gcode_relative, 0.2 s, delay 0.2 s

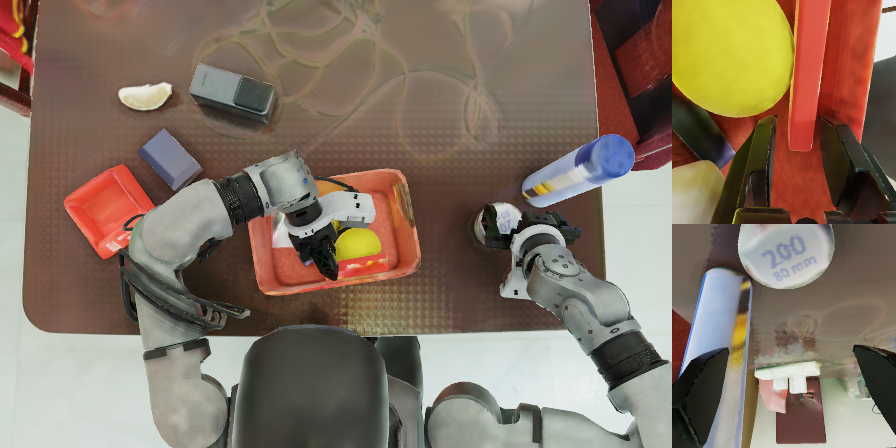R 261 -261 117, 58 -6 -81, 10 100 0, 81. L 174 1 75, -64 -37 -68, -69 -11 71, 26. Camera 144 4 849, 12 -1 -99, 3 -100 1

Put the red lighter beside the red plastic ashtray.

T1 G91 G1 X0.2 Y-0.2 Z0.4 A0.4 B-0.1 C0.4 S81.8
T2 G91 G1 X-0.1 Y-0.2 Z0.9 A-0.1 B0.0 C0.2 S0.0
